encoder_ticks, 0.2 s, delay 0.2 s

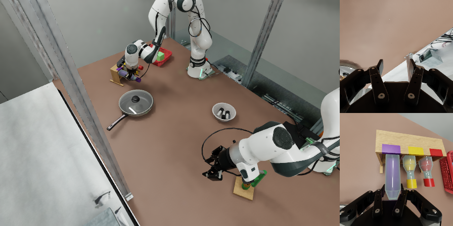R joints -20 17 5 -128 -40 141 84, 512 -726 89, -5 -39 -92, -91 -35 20, 51. L joints -6 14 -15 -103 -21 141 -132, 676 244 319, 30 -41 -86, 81 59 1, 59. Camera 1019 443 1100, -39 -52 -76, -80 61 0
1819,2238,2107,589,1598,3649,3006,51,1984,2212,1873,872,1813,3657,549,59

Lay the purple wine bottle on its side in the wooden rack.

1791,2297,2095,665,1601,3652,2951,10,1984,2212,1873,872,1813,3657,549,58
